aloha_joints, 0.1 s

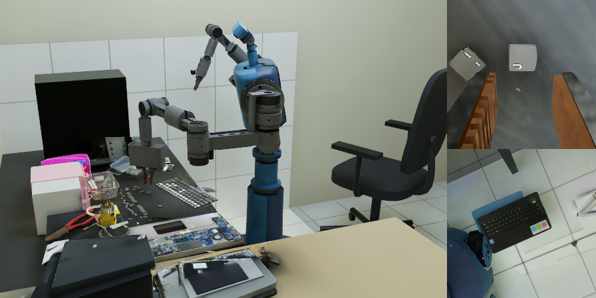R joints -123 8 115 -79 112 25, 324 -487 259, 36 7 -93, -6 -99 -9, 68. L joints -11 73 -71 -90 90 55, 483 235 51, 0 0 -100, -95 32 0, 20. Base. Camera 209 1979 819, -1 -94 -34, -100 1 0
[-0.195, 1.274, -1.238, -1.570, 1.570, 0.953, 0.30, -2.139, 0.147, 2.010, -1.372, 1.959, 0.435, 1.00, 0.000, 0.000, 0.000]

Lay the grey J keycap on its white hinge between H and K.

[-0.169, 1.275, -1.235, -1.549, 1.554, 0.955, 0.28, -2.139, 0.147, 2.010, -1.372, 1.959, 0.435, 1.00, 0.000, 0.000, 0.000]
